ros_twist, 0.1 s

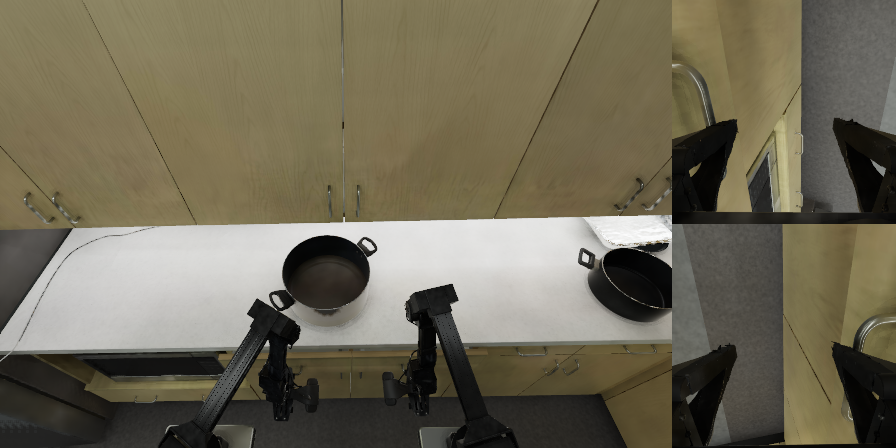R 235 -253 -128, 22 0 -97, 97 1 22, 75. L 238 175 -132, 29 0 -96, -96 3 -29, 74. Camera -90 -21 1077, 67 1 -74, -1 -100 -3

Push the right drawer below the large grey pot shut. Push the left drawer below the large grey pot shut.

right_twist: {linear: {x: 0.087, y: 0.003, z: -0.013}, angular: {x: -0.03, y: -0.16, z: 0.00}}
right_gripper: {position: 0.075}
left_twist: {linear: {x: 0.090, y: -0.006, z: -0.007}, angular: {x: 0.00, y: -0.14, z: -0.04}}
left_gripper: {position: 0.075}
